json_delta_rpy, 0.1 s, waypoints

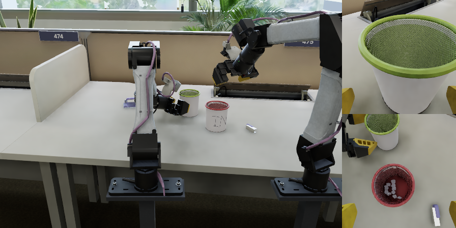R 358 -46 205, 59 28 -76, 43 -90 0, 93. L 512 127 54, 58 -76 -30, -79 -61 2, 94. Camera -703 160 536, 92 0 -40, 0 -100 0

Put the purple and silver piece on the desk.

{"right": {"position": {"x": 0.5, "y": 0.2, "z": -0.5}, "rotation": {"roll": 0.1, "pitch": 0.1, "yaw": -0.1}, "grip": 1.00}, "left": {"position": {"x": -30.1, "y": 19.9, "z": 50.0}, "rotation": {"roll": 10.1, "pitch": 7.9, "yaw": 0.8}, "grip": 1.00}}
